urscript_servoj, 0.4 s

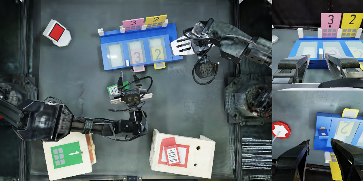R joints -33 -3 24 -1 67 -137, 184 -192 127, 3 0 -100, -26 97 -1, 39. L joints -12 46 -10 66 98 -130, 100 18 75, 96 15 -25, 15 -99 -1, 29. Camera -1 1 853, 5 -2 -100, 0 -100 2
servoj([-0.5777, -0.0530, 0.4225, -0.0199, 1.1671, -2.3900]) # right
rq_move(98) # right
servoj([-0.2119, 0.8010, -0.1832, 1.1500, 1.7096, -2.2765]) # left
rq_move(139) # left

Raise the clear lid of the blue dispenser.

servoj([-0.5409, -0.2387, 0.4825, -0.0203, 1.2960, -2.3395]) # right
rq_move(94) # right
servoj([-0.1920, 0.8196, -0.1981, 1.1644, 1.6856, -2.2775]) # left
rq_move(142) # left
